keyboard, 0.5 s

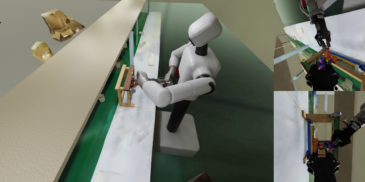R 62 798 883, -99 -1 -15, 1 -100 0, 28. L 19 730 868, -2 68 73, -18 72 -68, 26. Camera 906, 0 71 70, 100 0 0

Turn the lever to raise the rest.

R> a11 s2 x1 L> f10 w10
